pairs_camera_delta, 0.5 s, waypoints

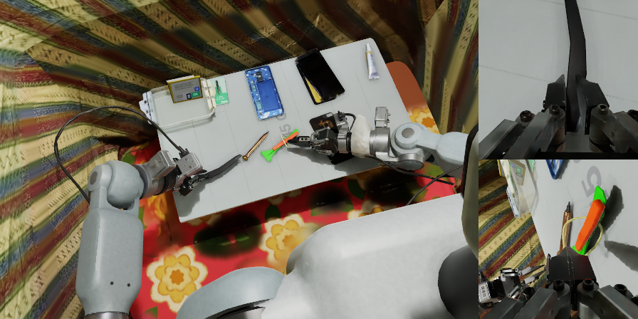R 137 -47 1075, -91 -3 42, 37 45 81, 1. L -88 37 1058, 53 -5 85, 50 83 -26, 10. Camera 1056, -1 -30 -96

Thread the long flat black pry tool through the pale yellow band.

R: position x=+0 y=+0 z=+0 rotation rx=+0.0 ry=+0.0 rz=-0.1 grip=-1 | L: position x=+66 y=-12 z=-3 rotation rx=+0.6 ry=+1.0 rz=-0.1 grip=-10
